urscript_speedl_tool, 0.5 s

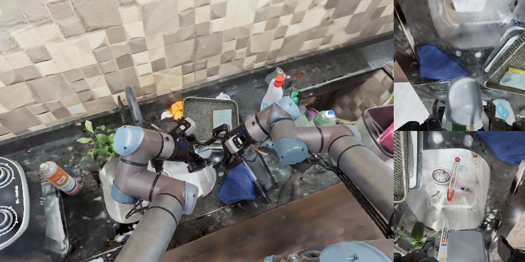R 45 825 379, -73 66 -19, 27 2 -96, 86. L 27 792 372, 67 71 21, -28 -2 96, 52. Camera 1025, 0 86 50, 100 0 0

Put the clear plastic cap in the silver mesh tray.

speedl(in_tool([0.000, -0.001, 0.002, 0.00, 0.00, 0.00]), a=5) # right
rq_move(127) # right
speedl(in_tool([0.000, 0.000, 0.000, 0.00, 0.00, 0.00]), a=5) # left
rq_move(221) # left
